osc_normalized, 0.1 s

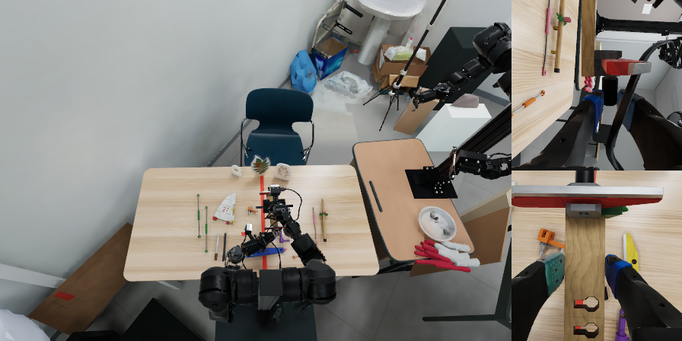R 397 -54 144, 56 13 -82, 7 -99 -11, 32. L 238 -63 168, 46 -88 -15, 9 -12 99, 12. Camera -97 46 1329, 49 -3 -87, -4 -100 1

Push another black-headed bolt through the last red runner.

[-0.001, 0.002, 0.000, 0.000, 0.000, 0.000, 1.00, -0.015, 0.001, 0.003, 0.000, 0.005, -0.006, 1.00]
